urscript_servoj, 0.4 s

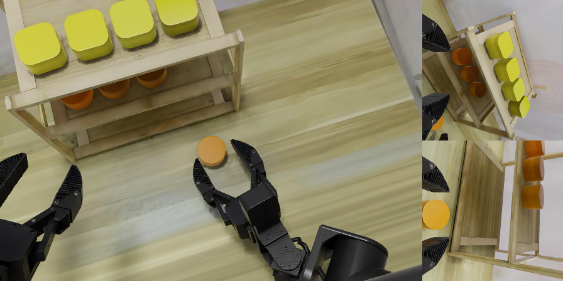R joints 12 -20 51 -83 -17 -15 -40, 322 -48 67, 90 12 -42, 13 -99 0, 65. L joints 37 40 17 -154 37 52 -8, 340 182 316, 67 -47 -58, -57 -82 0, 60. Camera 160 28 979, 20 -8 -98, -37 -93 0
servoj([0.2089, -0.3437, 0.8944, -1.4499, -0.2945, -0.2574, -0.6929]) # right
rq_move(98) # right
servoj([0.6474, 0.6958, 0.2912, -2.6839, 0.6513, 0.9079, -0.1361]) # left
rq_move(109) # left

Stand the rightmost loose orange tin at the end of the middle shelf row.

servoj([0.1428, -0.2481, 0.8842, -1.2032, -0.2967, -0.3763, -0.6285]) # right
rq_move(111) # left
